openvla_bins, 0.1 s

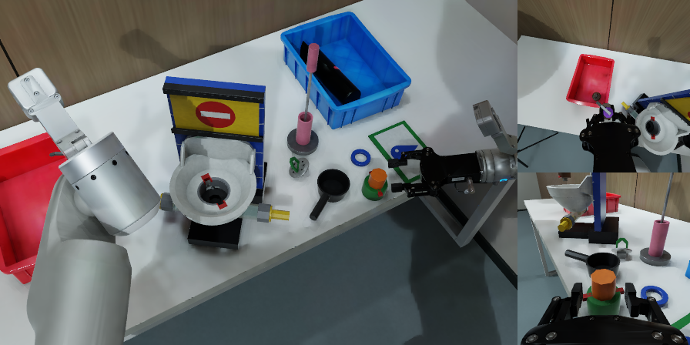R 250 4 938, -98 11 19, 2 -82 57, 44. L -241 17 731, -41 3 91, 74 -58 34, 16. Camera 830, 0 -56 -83

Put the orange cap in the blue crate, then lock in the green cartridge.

128 128 128 128 128 128 163 108 131 131 126 116 116 0
